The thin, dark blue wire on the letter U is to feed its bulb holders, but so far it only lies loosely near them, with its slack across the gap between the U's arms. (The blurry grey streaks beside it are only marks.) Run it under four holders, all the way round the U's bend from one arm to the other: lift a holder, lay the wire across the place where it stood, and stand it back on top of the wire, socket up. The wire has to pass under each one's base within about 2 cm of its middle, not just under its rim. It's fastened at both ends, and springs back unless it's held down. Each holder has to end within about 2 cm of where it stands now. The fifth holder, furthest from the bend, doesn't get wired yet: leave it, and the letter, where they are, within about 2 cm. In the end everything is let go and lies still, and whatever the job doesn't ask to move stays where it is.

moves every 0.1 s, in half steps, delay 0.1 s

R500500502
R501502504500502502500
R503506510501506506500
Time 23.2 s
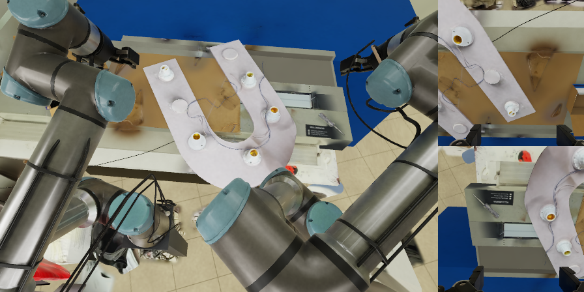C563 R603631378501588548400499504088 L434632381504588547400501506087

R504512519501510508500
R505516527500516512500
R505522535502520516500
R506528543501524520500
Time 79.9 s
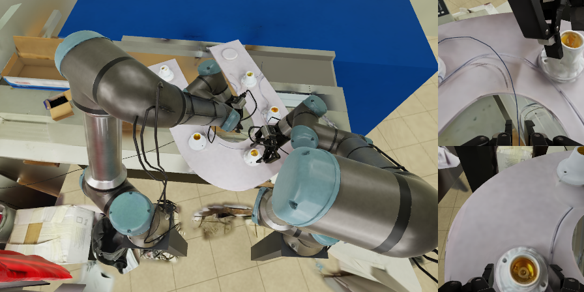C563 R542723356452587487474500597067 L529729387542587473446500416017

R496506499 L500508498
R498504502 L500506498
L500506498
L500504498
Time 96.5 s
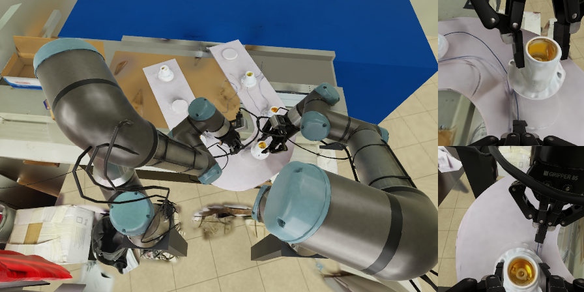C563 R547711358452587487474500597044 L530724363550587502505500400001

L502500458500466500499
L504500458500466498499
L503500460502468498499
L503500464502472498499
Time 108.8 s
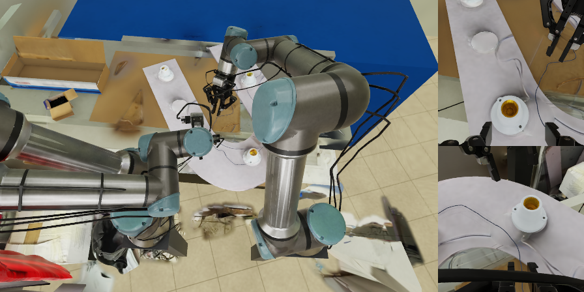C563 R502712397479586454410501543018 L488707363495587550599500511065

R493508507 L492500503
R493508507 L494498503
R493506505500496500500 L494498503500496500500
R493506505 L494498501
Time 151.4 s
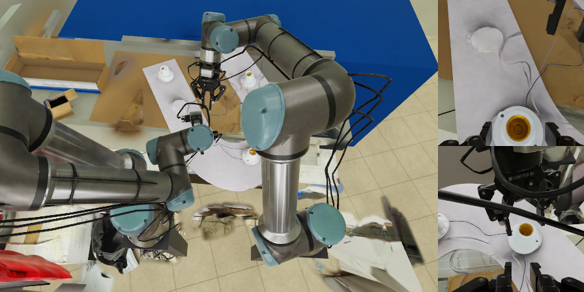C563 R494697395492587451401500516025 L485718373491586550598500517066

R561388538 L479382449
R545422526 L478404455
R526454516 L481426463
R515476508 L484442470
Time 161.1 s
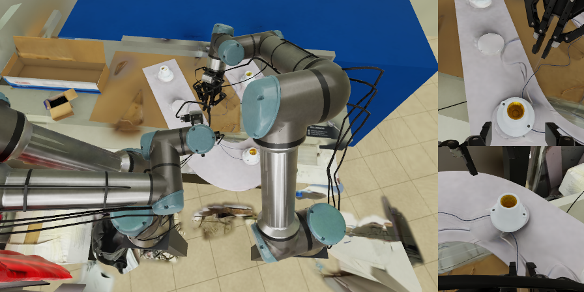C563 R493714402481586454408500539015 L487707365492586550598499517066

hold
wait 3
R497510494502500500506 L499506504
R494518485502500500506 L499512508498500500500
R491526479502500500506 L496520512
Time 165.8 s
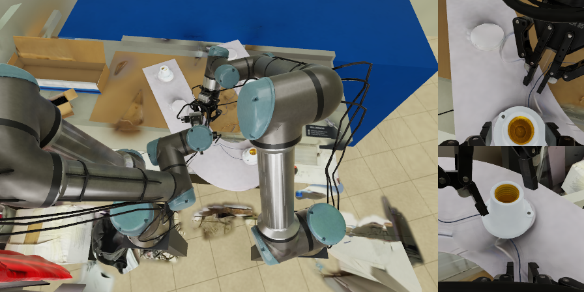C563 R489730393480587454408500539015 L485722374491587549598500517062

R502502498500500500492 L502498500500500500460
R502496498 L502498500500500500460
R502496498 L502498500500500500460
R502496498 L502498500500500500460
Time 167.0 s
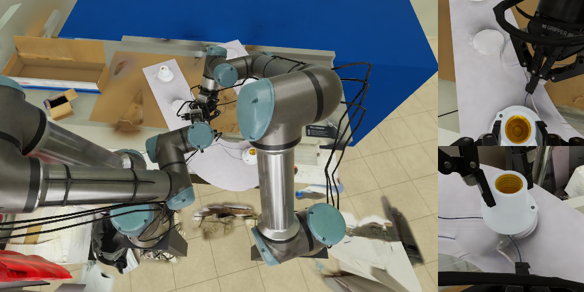C563 R488729392482586453407500536001 L485716373491587549598501517043

R496492497 L501478496
R495494495500492498500 L501482492
R493498493502490498500 L501486490
R491500491502490500500 L500486488
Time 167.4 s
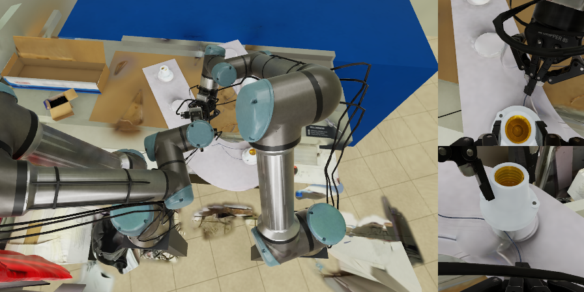C563 R488728391484586452406500533001 L485713372491587549598501517043

R489502490500488500500 L500488486
R489502490500488500500 L500488486
R491500491500490500500 L500490488
R493500493500490500500 L499492490
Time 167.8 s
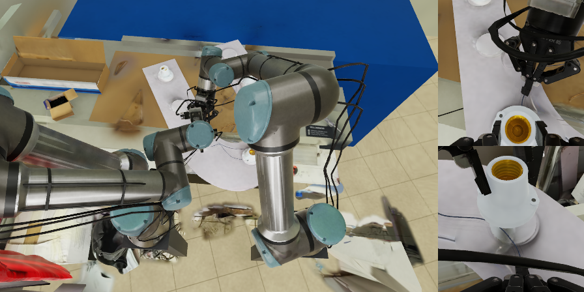C563 R487729390486587452404500529001 L485712370491587549598501517043

R493500493500492500500 L501492490
R493500493500492500500 L501494492
R493500495500492500500 L501494492
R495500495500494500500 L501494492
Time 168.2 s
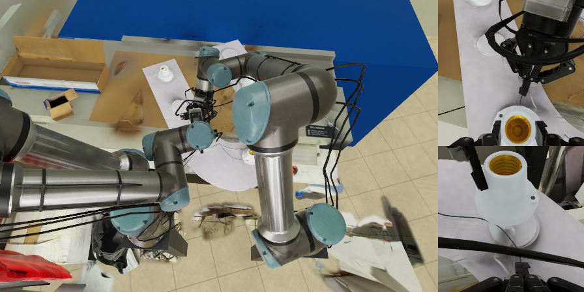C563 R486729389488586451403500525001 L485711369491587549598501517043

R495500495500494500500 L499494492
R495500495500494500500 L499496492
R495500495500494500500 L499496494
R495500495500494500500 L501496494
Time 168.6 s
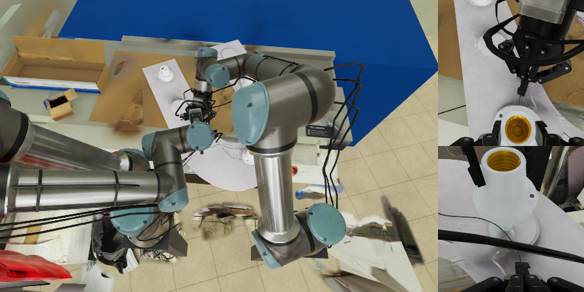C563 R485729388489586451403500523001 L485710368491587549598501517043

R497500496500494500500 L501496494
R497500496500494500500 L501494494
R497500496500494500500 L501494494
R495500495500494500500 L501494494
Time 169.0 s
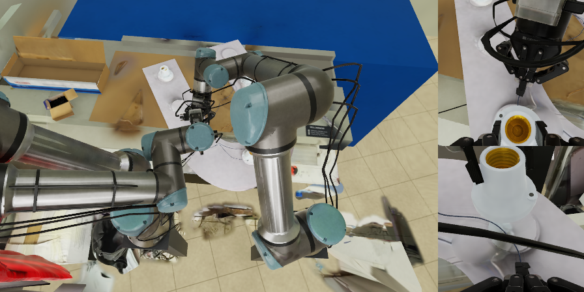C563 R485729387490586451402500520001 L485709368491587549598501517043

R495500495500494500500 L499496494
R496498497 L499496494
L499498496
hold
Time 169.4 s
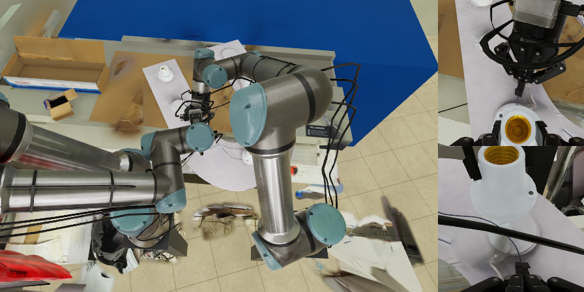C563 R484730387491586450402500518001 L485709367491587549598501517043

hold
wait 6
R498502500 L501510506
L502520512
L504528519
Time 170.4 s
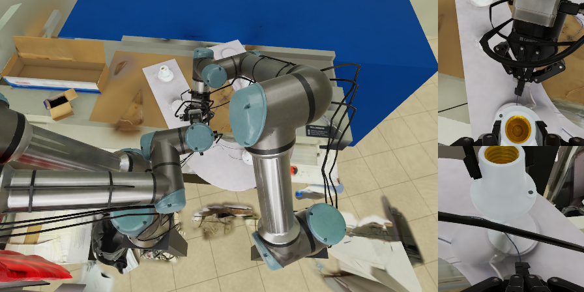C563 R484729387491586450402500518001 L485709367491587549598501517043

R498500500 L503532521
L503532521
R498500500 L503530521
L502528518
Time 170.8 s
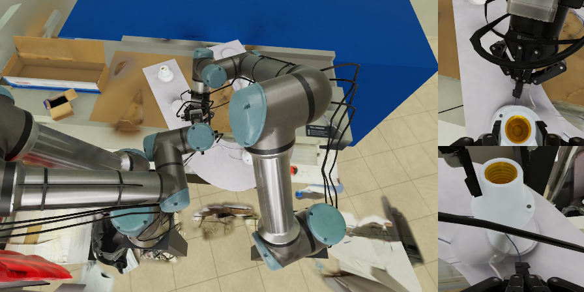C563 R484729387491586450402500518001 L486712369491587549598501517043

R498500500 L502526516
L502524514
R498500500 L502522514
L502520512
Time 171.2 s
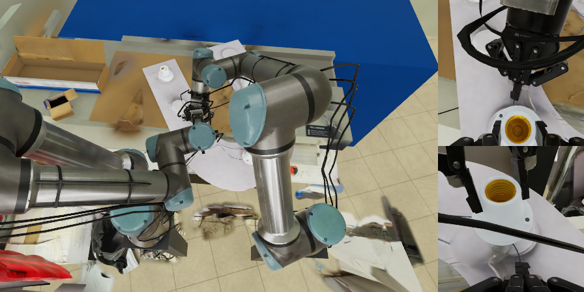C563 R483729387491586450402500518001 L486715371491587549598501517043

L501518510
L501516510
R498500500 L501514508
L501512508
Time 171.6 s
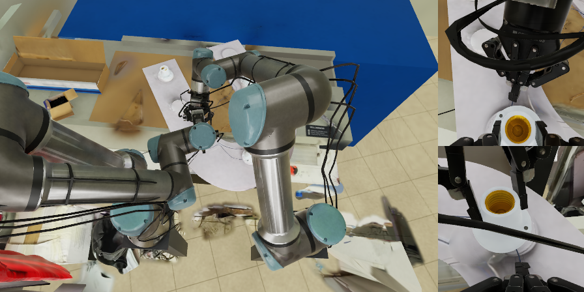C563 R483729387491586450402500518001 L487717373491587549598501517043

L501510506
L499510504
L500510502
L500510500
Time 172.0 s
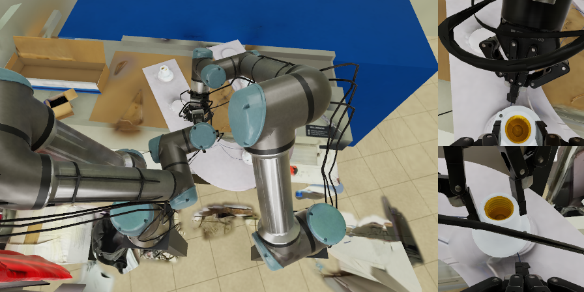C563 R483729387491586450402500518001 L487719374491587549598501517043

L500510500
L500510500
L500510500
L498510500
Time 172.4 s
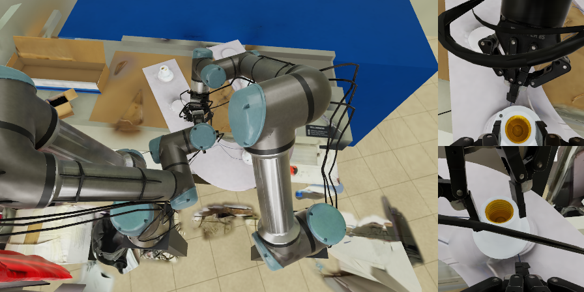C563 R483729387491586450402500518001 L487720374491587549598501517043

L498510500
L498510500
L500510500
L500510500
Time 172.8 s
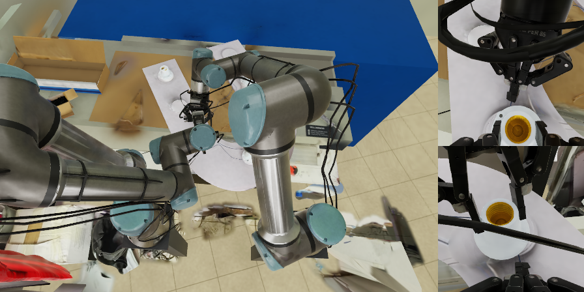C563 R483729387491586450402500518001 L487721374491587549598501517043

L500510500
L500508500
L498506500
L498504500
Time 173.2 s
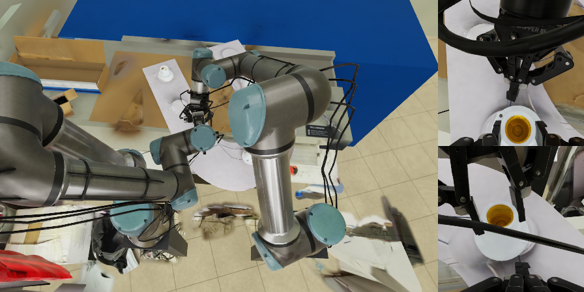C563 R483729387491586450402500518001 L487722374491587549598501517043

hold
hold
hold
hold
L500500498500500498523
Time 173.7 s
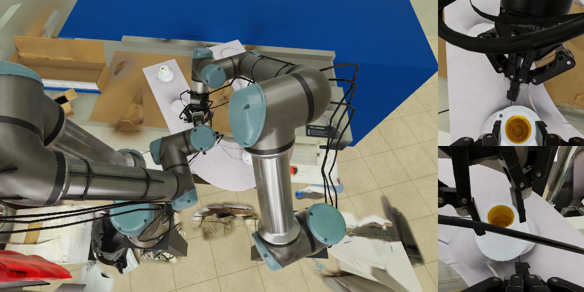C563 R483729387491586450402500518001 L487722374491587549598501517043

L500500498500500498523
L500500500500500498523
L502500500500500500523
L502500500500500500523
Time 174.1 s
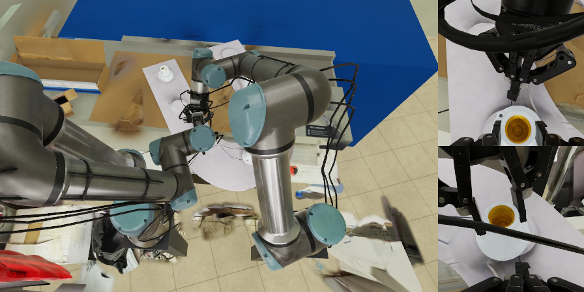C563 R483729387491586450402500518001 L486722374491587549598500517050

L502498500500500500509
hold
hold
hold
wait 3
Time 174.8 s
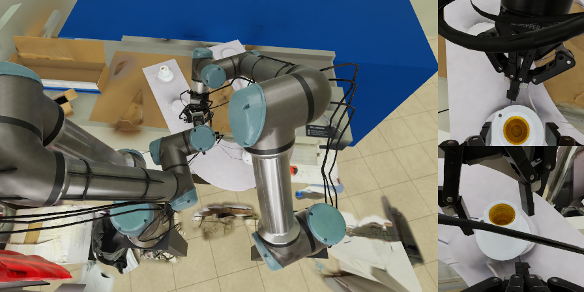C563 R483729387491586450402500518001 L487722374491587549598500517066

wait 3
R500500500500500500514
R500500500500500500505
R500500500500500500511 L500500500
R500500500500500500511 L500498500
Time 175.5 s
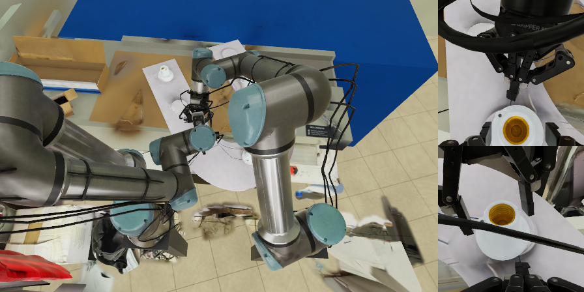C563 R483729387491586450402500518006 L487722374491587549598500517066

R500500500500500500507
R500500500500500500509
R500500500500500500514
R500500500500500500513
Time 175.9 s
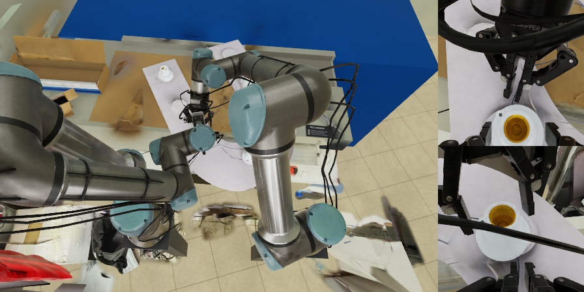C563 R483729387491586450402500518014 L487722374491587549598500517066

R500500500500500500508
R500500500500500500507
hold
hold
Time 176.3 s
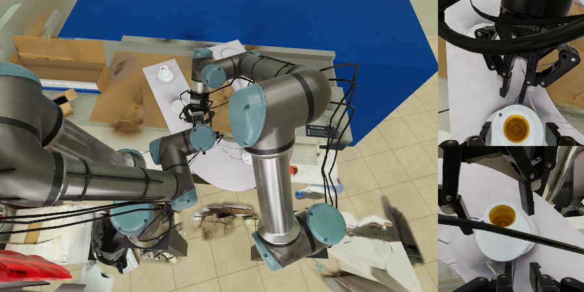C563 R483729387491586450402500518025 L487722374491587549598500517066

hold
R504500503 L500488498
R506500503 L501476496
R507500505 L501468494
R509500507 L501462492
R509500507 L501458492
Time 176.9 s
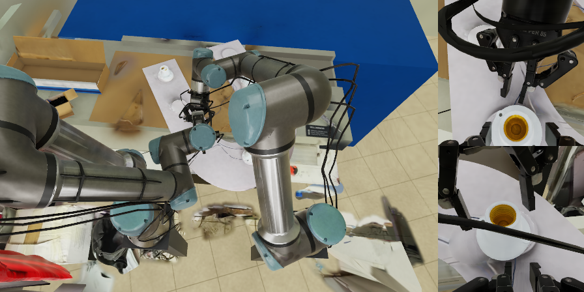C563 R483729387491586450402500518025 L487720373491587549598500517066

R509500507 L501454492
R509500507 L501452492
R509498507 L498454488
R509498507 L494454485
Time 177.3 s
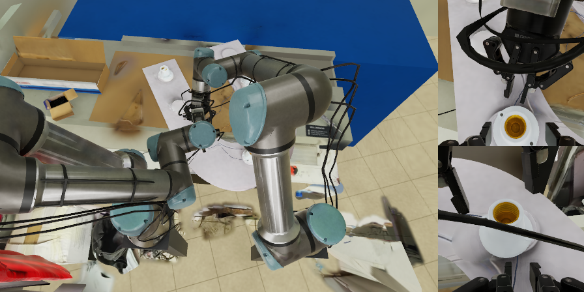C563 R484729388491586450402500518025 L487714372491587549598500517066

R509498507 L492456481
R509498507 L491456479
R507498507 L492466483
R507498507 L490466483
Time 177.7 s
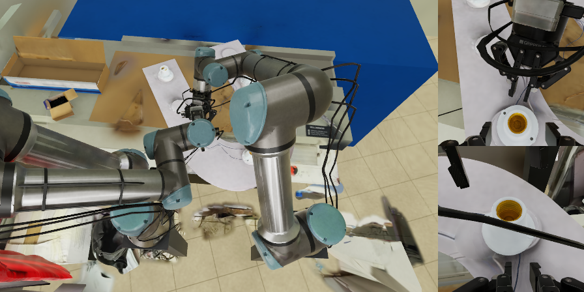C563 R485729388491586450402500518025 L486709370491587549598500517066

R507498507 L490466483
R507496507 L490462481
R507496507 L488460480
R505496507 L492466483
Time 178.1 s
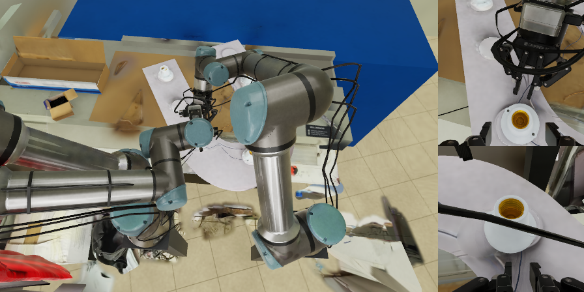C563 R486729389491586450402500518025 L485705368491587549598500517066

R506458513 L489456478
R506418519 L486444470
R520384529 L483430463
R535358537 L479420459
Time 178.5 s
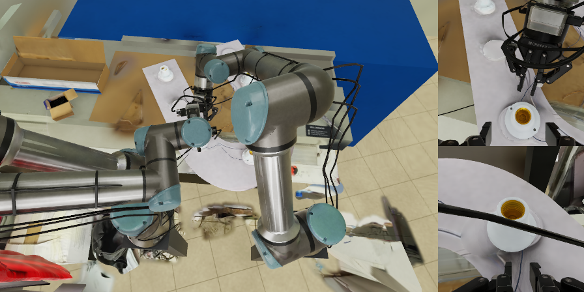C563 R487725390491586450402500518025 L484699365491587549598500517066

R549348541 L478416457
R559342544 L476412454
R563340545 L476412454
R564340547 L476412454
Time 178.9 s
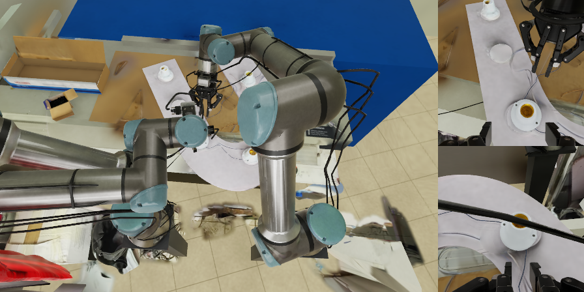C563 R492708395491586450402500518025 L482689360491587549598500517066

R566340547 L476412454
R566340547 L476412454
R552376535 L480434465
R535414523 L487454476
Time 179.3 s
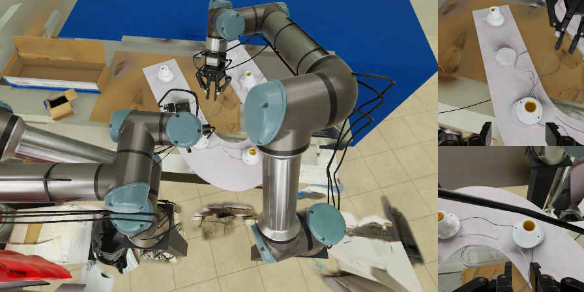C563 R499690401491586450402500518025 L479679354491587549598500517066

R520450513 L492474487
R511472506 L495488493
R506484503 L499494496
R504492503
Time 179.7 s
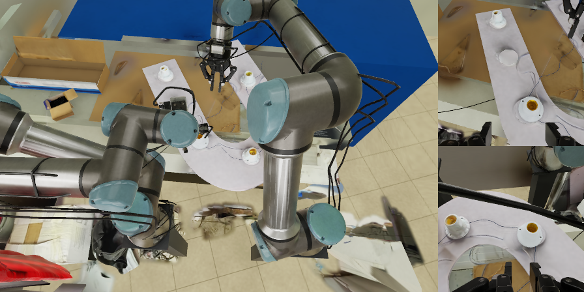C563 R502682403491586450402500518025 L478675352491587549598500517066

hold
hold
hold
R498504498
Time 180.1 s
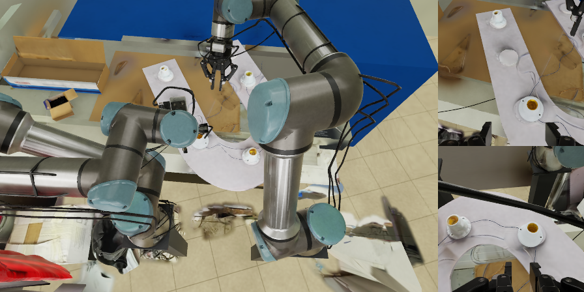C563 R503681403491586450402500518025 L478674352491587549598500517066

R498504498
R498504498
R498504498
hold
hold
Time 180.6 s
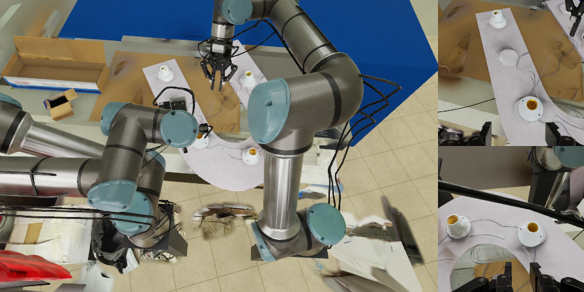C563 R503681403491586450402500518025 L478674352491587549598500517066

hold
hold
hold
hold
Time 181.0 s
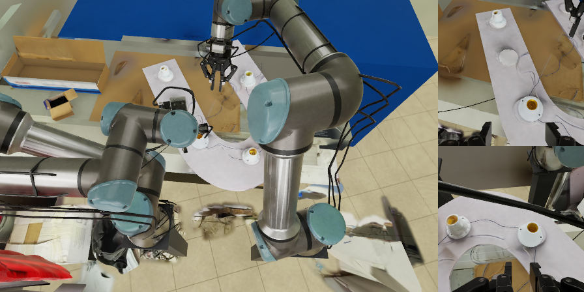C563 R503681403491586450402500518025 L478674352491587549598500517066

hold
hold
hold
hold
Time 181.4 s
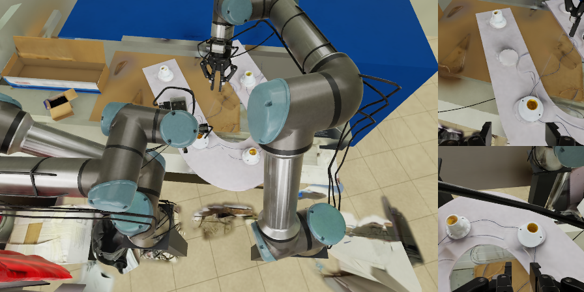C563 R503681403491586450402500518025 L478674352491587549598500517066

hold
hold
hold
hold
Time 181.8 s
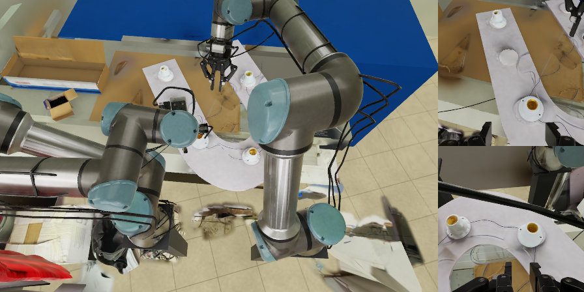C563 R503681403491586450402500518025 L478674352491587549598500517066

done
